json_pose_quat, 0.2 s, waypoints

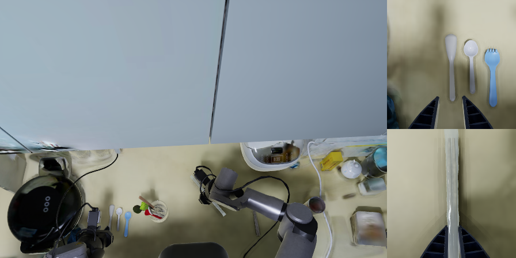R 399 -112 24, 19 15 -97, 59 -81 -1, 10. L 269 319 98, 50 -2 -87, -5 -100 0, 25. Camera 70 -25 1315, 46 -3 -89, -6 -100 0
{"right": {"position": [0.399, -0.112, 0.024], "rotation": [0.042, -0.944, -0.307, -0.115], "gripper": 0.010}, "left": {"position": [0.269, 0.319, 0.098], "rotation": [0.006, 0.966, -0.024, 0.259], "gripper": 0.025}}

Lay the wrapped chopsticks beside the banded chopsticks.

{"right": {"position": [0.404, -0.111, 0.086], "rotation": [0.041, -0.942, -0.308, -0.124], "gripper": 0.000}, "left": {"gripper": 0.026}}
